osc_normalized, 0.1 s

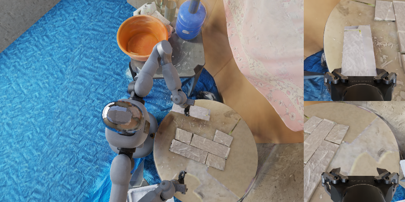R 429 -294 192, 57 9 -82, 17 -99 1, 102. L 409 236 113, 49 -5 -87, -11 -99 0, 97. Camera 133 -81 1532, -4 23 -97, 98 18 0

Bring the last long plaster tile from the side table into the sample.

[0.000, 0.000, 0.000, 0.000, 0.000, 0.000, -1.00, 0.056, -0.155, -0.013, -0.005, -0.005, -0.031, -0.55]
